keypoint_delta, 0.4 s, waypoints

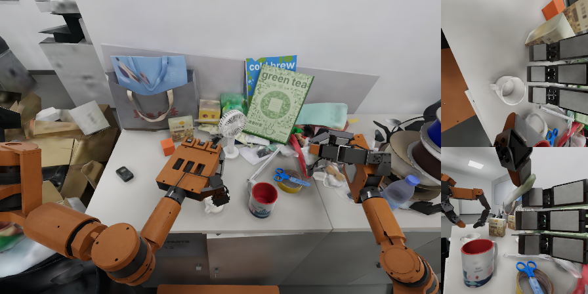R 251 422 403, -100 3 5, -5 -81 -59, 11, tips -134 -61 123, -116 -78 115, -87 -99 113, -67 -125 102. L -8 544 344, 13 98 -15, -44 20 88, 35, tips -134 61 127, -131 103 125, -106 129 125, -82 154 114. Base. Head 0 46. Camera 656, 1 72 69, 100 -1 0

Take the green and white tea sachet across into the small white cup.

R500500500499496497500504503t500500500i500500500m500500500r500500500 L470498508605471478599444497t500500500i499501500m499501500r500500500 B500500500 E500500
